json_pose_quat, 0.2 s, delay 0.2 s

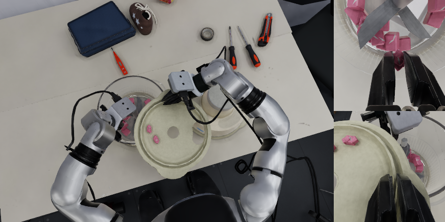R 319 -25 202, -2 84 -54, 100 2 -1, 7. L 320 130 100, 12 -18 -98, -90 -44 -3, 12. Camera 138 30 831, 24 -7 -97, -30 -95 0
{"right": {"position": [0.319, -0.025, 0.202], "rotation": [0.346, -0.614, -0.626, -0.334], "gripper": 0.007}, "left": {"position": [0.320, 0.130, 0.100], "rotation": [0.044, 0.842, -0.530, 0.096], "gripper": 0.012}}

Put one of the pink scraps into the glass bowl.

{"right": {"gripper": 0.000}, "left": {"position": [0.320, 0.129, 0.100], "rotation": [0.045, 0.842, -0.529, 0.097], "gripper": 0.022}}
